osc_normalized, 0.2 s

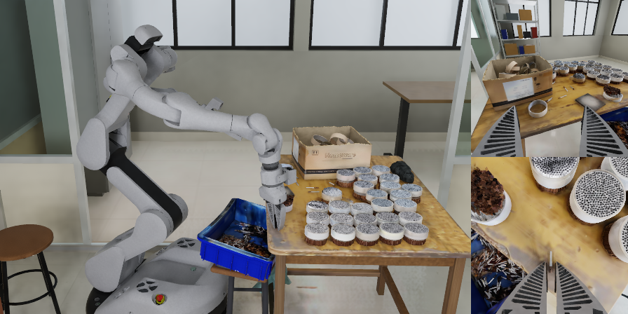R 636 -226 16, 9 13 -99, 82 -57 0, 15. L 336 269 183, 93 2 -38, 2 -100 -1, 119. Camera 1021 -1732 843, -32 88 -34, 94 34 0

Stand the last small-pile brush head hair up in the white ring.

[0.000, 0.000, 0.000, -0.004, 0.006, 0.007, 0.82, 0.000, 0.000, 0.000, 0.000, 0.000, 0.000, -0.99]
